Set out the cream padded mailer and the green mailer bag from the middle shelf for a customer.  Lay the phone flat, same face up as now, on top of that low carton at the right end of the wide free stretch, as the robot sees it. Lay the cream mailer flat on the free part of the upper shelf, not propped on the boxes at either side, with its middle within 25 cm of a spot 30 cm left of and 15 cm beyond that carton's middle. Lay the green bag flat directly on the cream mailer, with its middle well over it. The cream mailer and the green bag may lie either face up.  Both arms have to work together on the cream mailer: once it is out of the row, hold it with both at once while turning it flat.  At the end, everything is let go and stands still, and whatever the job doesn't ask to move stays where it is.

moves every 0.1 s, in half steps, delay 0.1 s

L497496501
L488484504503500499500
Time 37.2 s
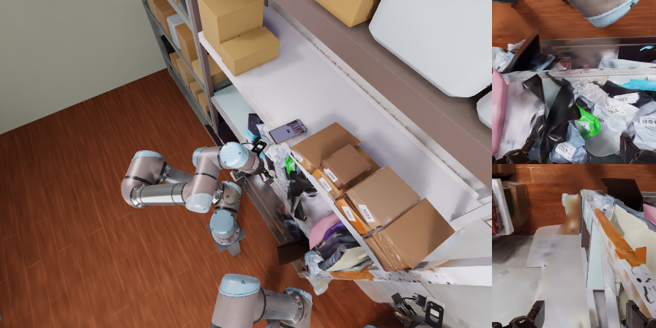C564 R632723226538588528446497584088 L520723352541588523451500587087

L476468511507500497500
L465448524511500495500
L455430542516500491500
L454418566520502484500
L460410589522504478500
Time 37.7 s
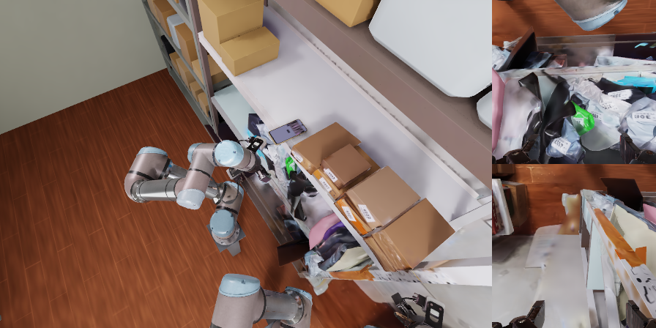C564 R632723226538588528446497584088 L516717355542587526451497587087

L474410612522506471500
L495412631519510464500
L521418649518512459500
L540424661517514456500
L549432662517514456500
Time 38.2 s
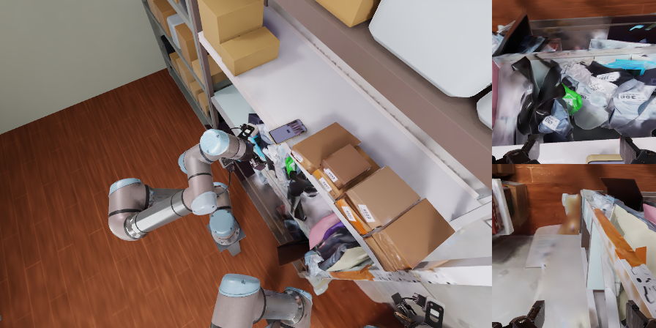C564 R632723226538588528446497584088 L514707365552580530453498588087

L543446641515512462500
L526464606513510473500
L512480565508506484500
L506492535504504491500
L503498517
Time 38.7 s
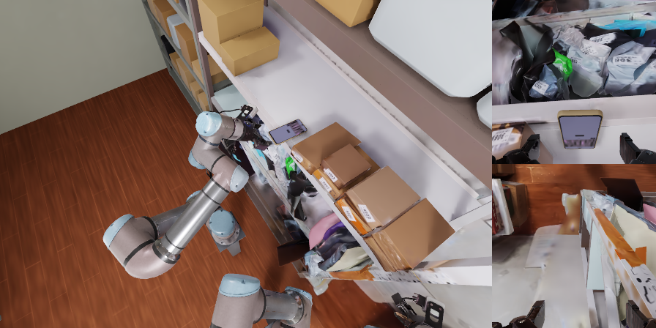C564 R632723226538588528446497584088 L520699383566568531458500591087

L502500508
L501502506
L501502503
hold
hold
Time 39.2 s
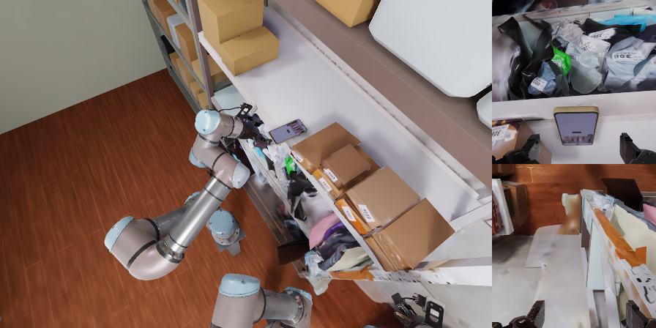C564 R632723226538588528446497584088 L520699384568567531458500591087

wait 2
L504510501504498493500
L509520501507498486500
L515528503512496479500
L513526502510498481500
L515530503511498476500
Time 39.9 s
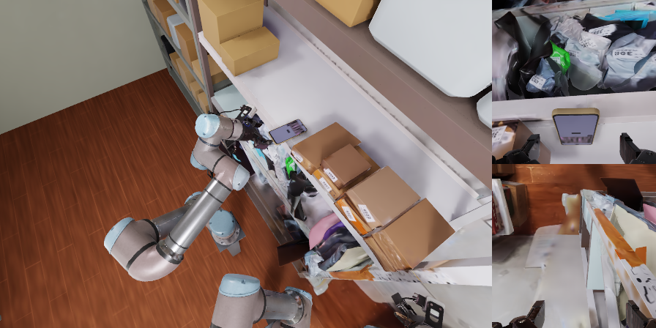C564 R632723226538588528446497584088 L521702385570563533457500590087

L515532503512498474500
L517536504513496473500
L515530503511496476500
L515532503512496474500
L516532501512498474500
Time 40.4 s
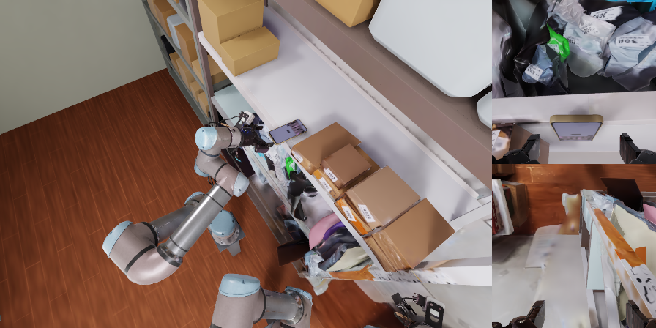C564 R632723226538588528446497584088 L523707385577551538456500590087

L518534502513498473500
L513530502513498477500
L518522505509498482500
L523514508505500489500
L526508512503500495500
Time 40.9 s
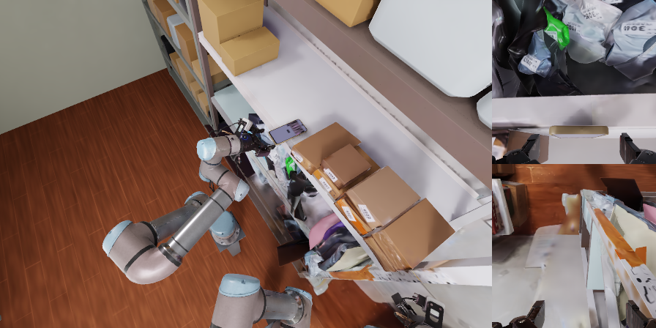C564 R632723226538588528446497584088 L526711386582539542455500589087

L529504514
L527502513
L527502513
L522500510
L519498510
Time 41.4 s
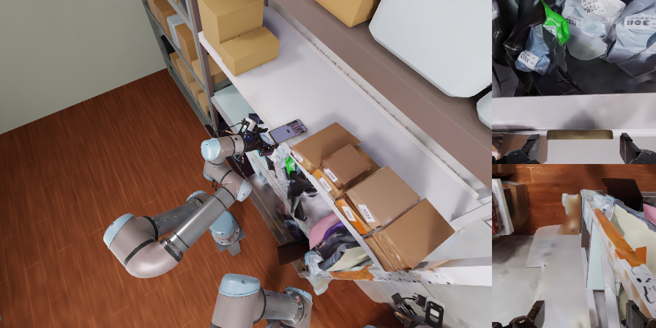C564 R632723226538588528446497584088 L530712388583538542455500589087

L518498509
L518498509
L516496508
L514496507
L514496507
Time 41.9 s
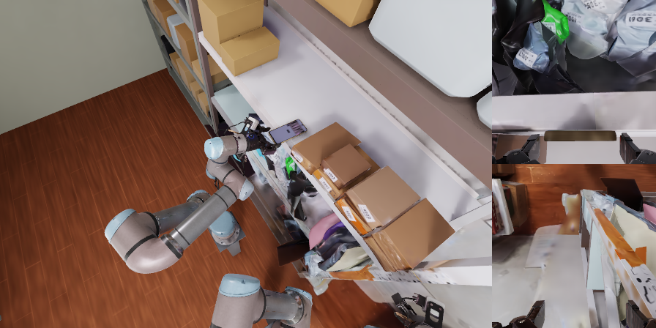C564 R632723226538588528446497584088 L532713389582538542455500589087

L513496506
L511496505
L511496505
L509496504
L509496504
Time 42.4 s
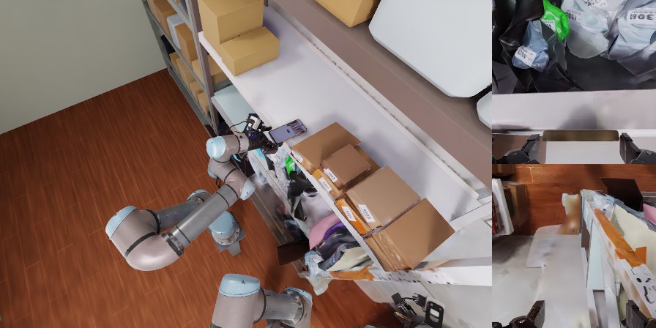C564 R632723226538588528446497584088 L534713390582538542455500589087

L508496506
L508496506
L508498506
L508498503
L508496503
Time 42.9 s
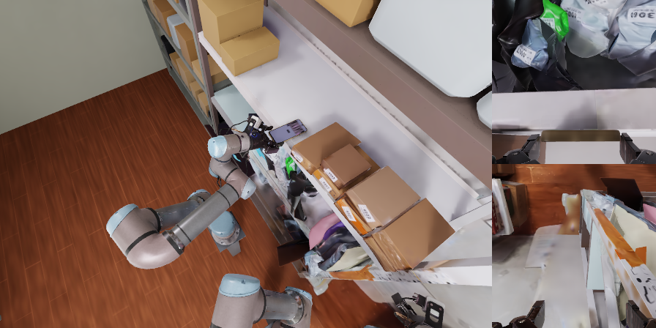C564 R632723226538588528446497584088 L535713391582538542455500589087

L508496503
L508496503
L507496504
L505496503
L503496502
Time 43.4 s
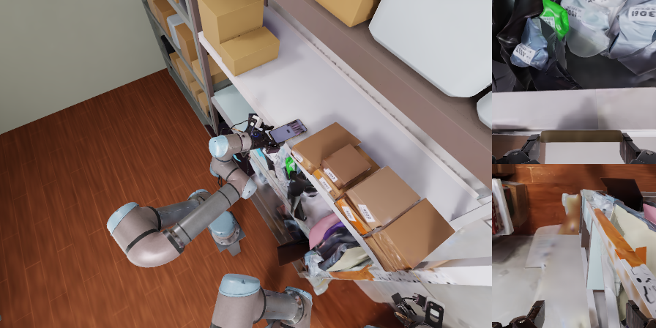C564 R632723226538588528446497584088 L536713391582538542455500589087

L503496502
L502496501
hold
L500498500500500500460
L500498500500500500460
L500500500500500500460
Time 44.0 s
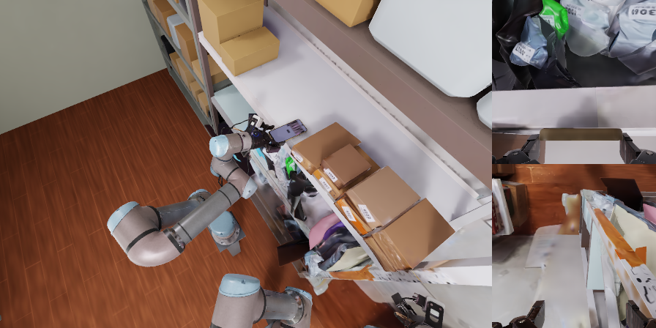C564 R632723226538588528446497584088 L537712392583538542455500589087

hold
L500502500500500500460
L500502500500500500460
L500502500500500500460
hold
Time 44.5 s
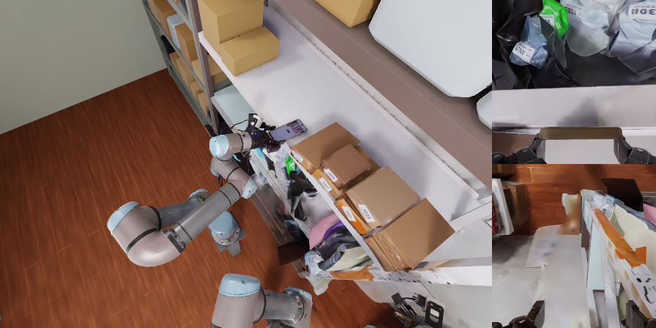C564 R632723226538588528446497584088 L537712392583537542455500589076

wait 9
R493504507501500498493 L501490498
R483508515502502497493 L501478498
R476512522502502494493 L499466497
R470514528502502494490 L499454497
R467516531502502494500 L499446497
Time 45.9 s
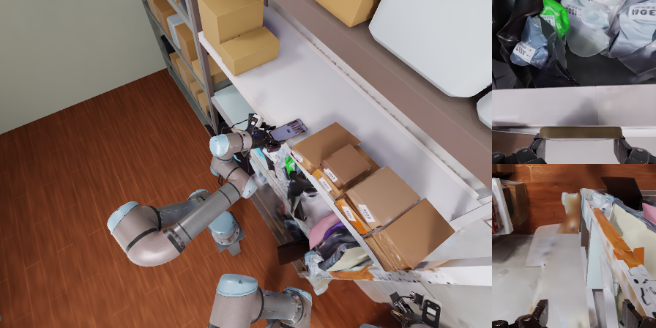C564 R631724227540587528447497584081 L537711391582538542455500589076

R466516530502502494500 L499446497
R466518530502502494500 L499446497
R471514526502502494500 L499454497
R471516526502502494500 L501454496
R471516526502502494500 L502456494
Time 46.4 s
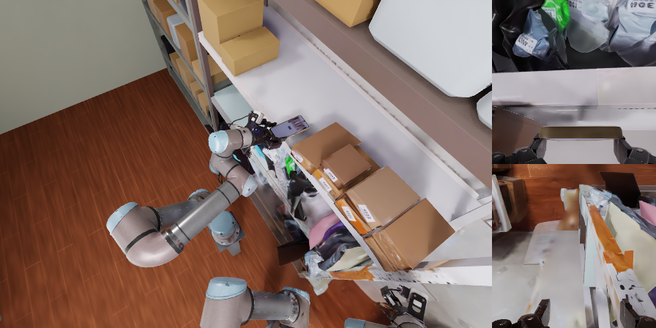C564 R626726232543586529447498585078 L537705391582538542455500589076

R470516528503502492500 L504454493
R468518529503502492500 L504452493
R466518530503502492500 L504452493
R465518532503502492500 L506452492
R465518532503502492500 L506452492
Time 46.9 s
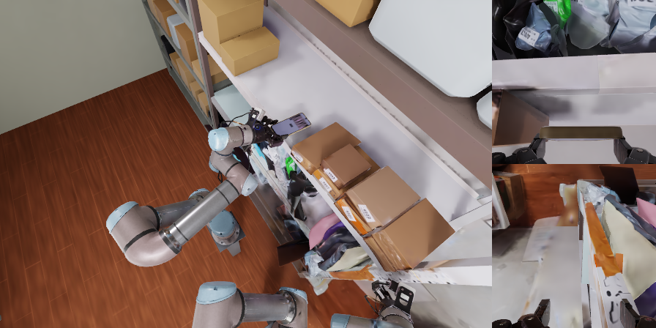C564 R621729236546584529448499585078 L538699390582538542455500589076

R471514526503502495500 L503458492
R473516526503502495489 L509464489499500497490
R475520527503502492489 L515470484
R475524527504502491489 L522474478
R474526528504502491490 L525478476498500496490
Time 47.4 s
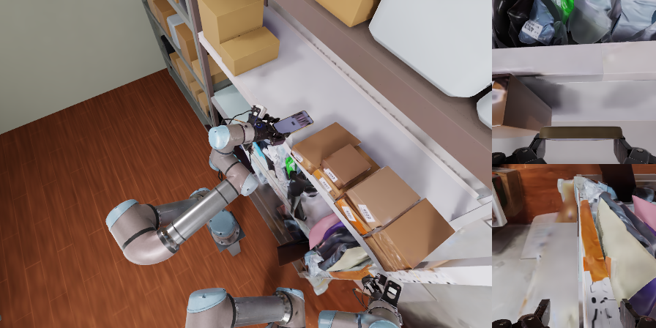C564 R617731240549582530449499586072 L539694389583538542455500589076

R473526530504502491500 L528478473
R473526530504502491500 L528478473
R476524529504500491500 L527480474
R478528529505500489500 L529482474498500496490
R481530528505500489500 L530484472
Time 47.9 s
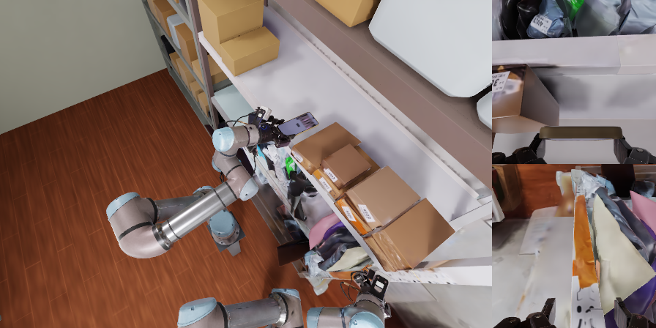C564 R613735244554578531450500586067 L543692385583538541455502589076

R482534527506500487500 L533486469
R484536528504500486500 L535486468498500496490
R485536526504500486500 L535488468
R485536526504502486500 L537490467497500498490
R485534526506502487500 L535492468
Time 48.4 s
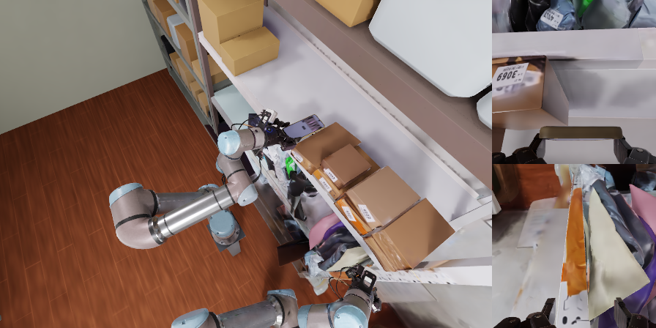C564 R611740249559574533450501586067 L548691381583537541455503589076

R488536526506502487500 L535492468497500498490
R491538525507500486500 L534490470
R493540524506500484500 L534490470498500496490
R496544524506500484500 L535490468
R496544524506500484500 L534488467496500495490
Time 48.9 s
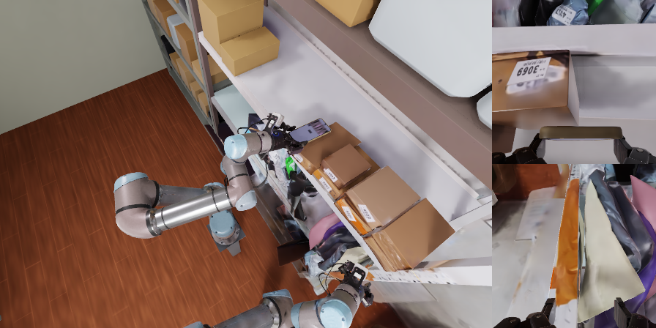C564 R609745252564568535450502587067 L554691376584538540455505589076

R496544524506500484500 L534490467
R494544523508500484500 L534490467
R495534518506500487500 L525492476
R495534518506500487500 L525492476
R495536518506500487500 L527490477498500496490
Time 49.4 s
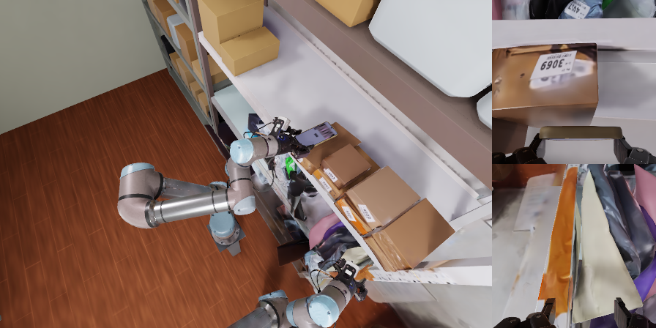C564 R609751256569562537450503587067 L559691372584537539455507589076

R497538519506500487500 L529490474
R497538519506500487500 L529490474
R497538519506500487500 L529490474497500498490
R496534517503500488500 L528490476
R496532517503500488500 L526490479
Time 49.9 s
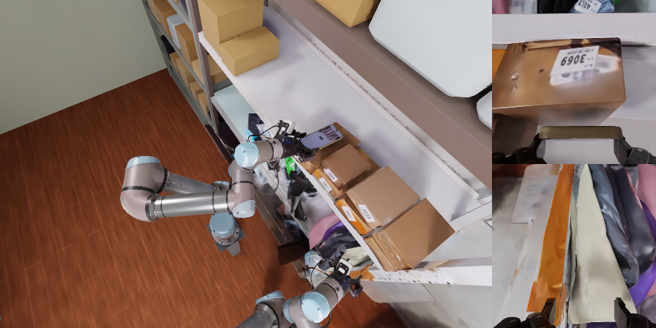C564 R608756259573556539451504587067 L564690368584537539455508589076

R497530515504500491500 L523492479497500498490
R497526512504498491500 L521492483
R497524512503498492500 L518492483
R497518508502500494500 L513492487
R498512506 L508498491
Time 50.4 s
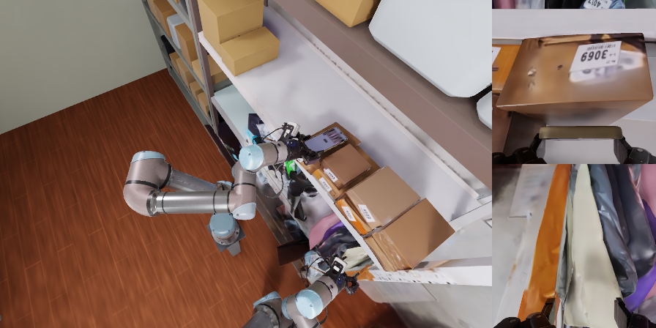C564 R608760261576551541450505587067 L567690365584537538455510589076

R498508503 L505502496
R499504502 L501506498
L500510500
L500510500
L500508500
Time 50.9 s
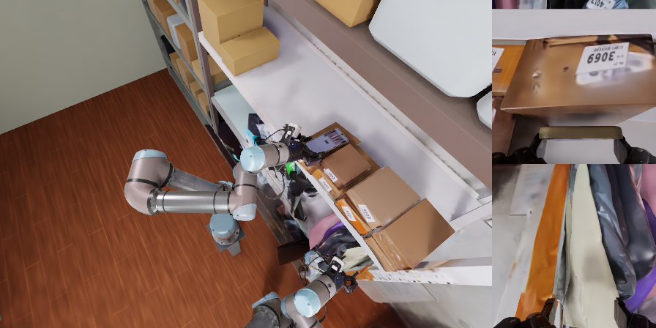C564 R608761262577550540451506587067 L568691364585537538455510589076

L499508502
L499506502
L497504501
L497504501
L497504501
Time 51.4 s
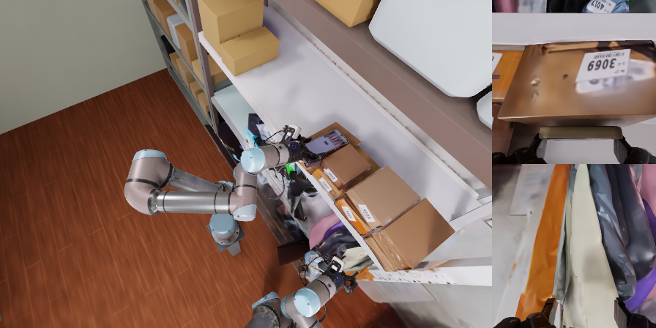C564 R608761262577550540451506587067 L568693364585537538455510589076

L497504501
L497504501
L499504502
L499502502
L499502502
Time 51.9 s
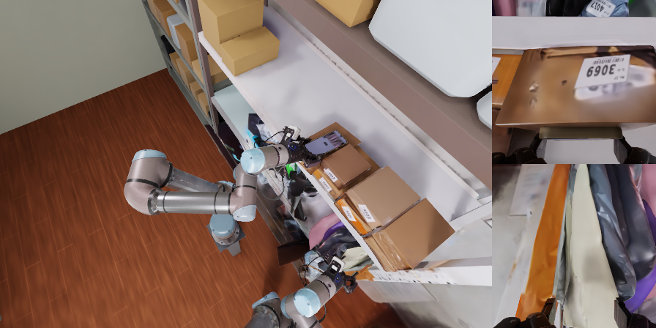C564 R608761262577550540451506587067 L568694364585537538455510589076

L497504501
L497504501
L498504499
hold
hold
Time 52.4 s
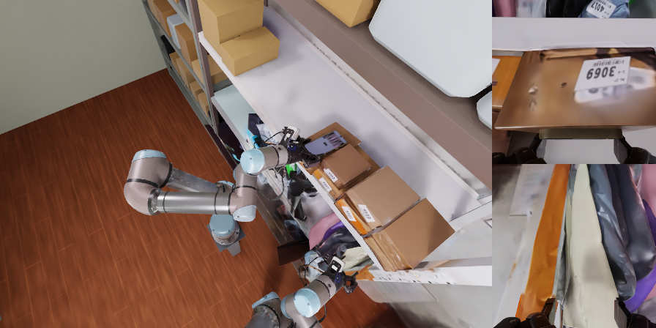C564 R608761262577550540451506587067 L568694364585537538455510589076

hold
hold
hold
L500500500500500500514
L500500500500500500511
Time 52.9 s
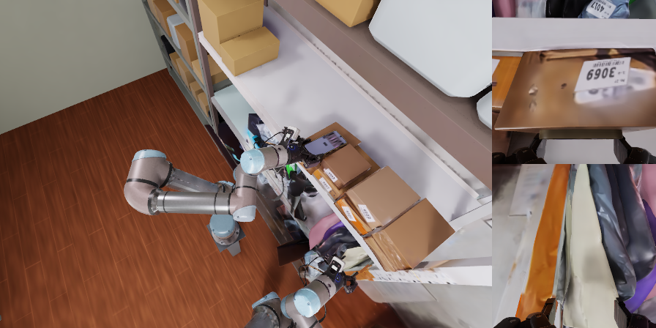C564 R608761262577550540451506587067 L568695364585537538455510589076

L500500500500500500511
L500500500500500500511
L500500500500500500510
hold
hold
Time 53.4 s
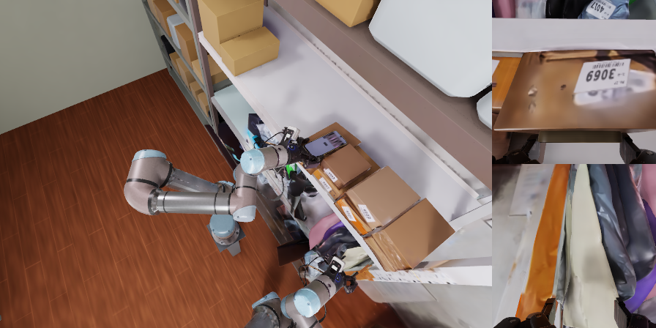C564 R608761262577550540451506587067 L568695364585537538455510589087

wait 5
L492478497505498511500
L487456494511494524500
L479436491516492537500
L475422491518490545500
L471414490520490549500
L468410491522490550500
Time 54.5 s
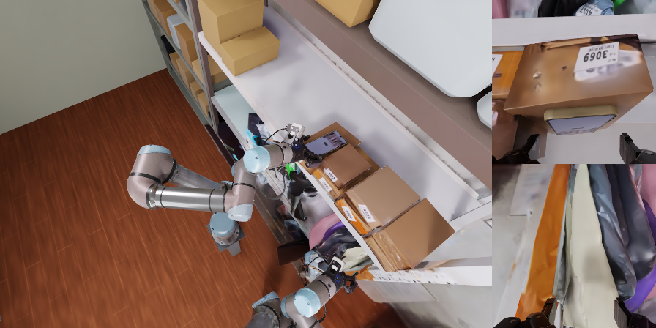C564 R608761262577550540451506587067 L567688363578545543452500588087

L476432493517494540500
L483452496513496528500
L489472498507498514500
L496486499504498508500
L497494501
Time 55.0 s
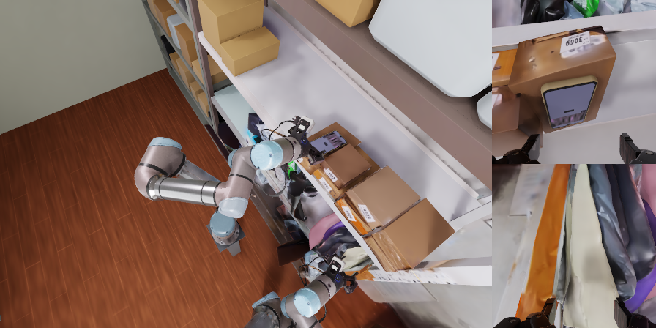C564 R608761262577550540451506587067 L563679362567555549451484586087

hold
hold
hold
L497502505502502504500
L493502510504502508500
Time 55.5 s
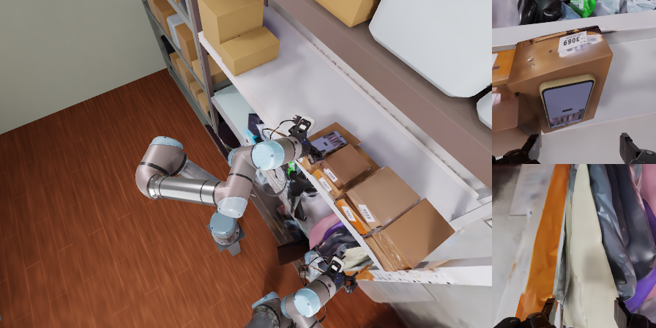C564 R608761262577550540451506587067 L563678362566556550450482585087

L489500517507504512500
L485500526509504518500
L480500534512506525500
L473500540516508530500
L468500548517510535500
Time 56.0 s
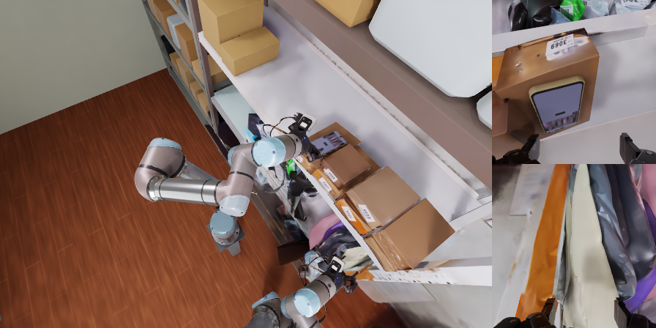C564 R608761262577550540451506587067 L561678365563559551454475585087

L462500554518512541500
L456500559518514545500
L448500564517516550500
L440500568515518553500
L434502571514522555500
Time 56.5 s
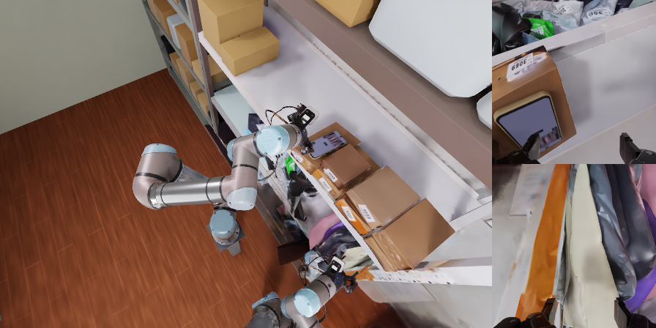C564 R608761262577550540451506587067 L556678373552566554466458584087

L425502573512524558500
L420502574510526562500
L413502574507528562500
L406502572502530562500
L400502571498532561500
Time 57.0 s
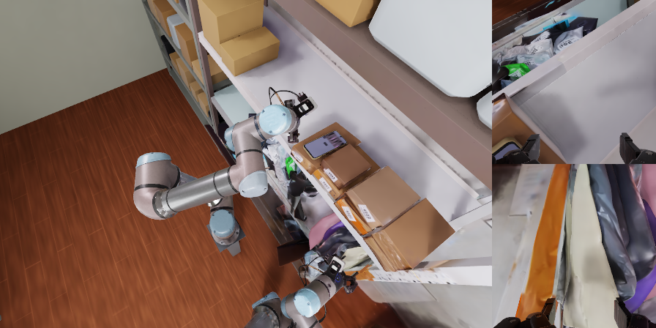C564 R608761262577550540451506587067 L545678384537577553492446584087

L395504567492534559500
L390504564488536557500
L386502559485538555500
L383502554481538550500
L379500549477540545500
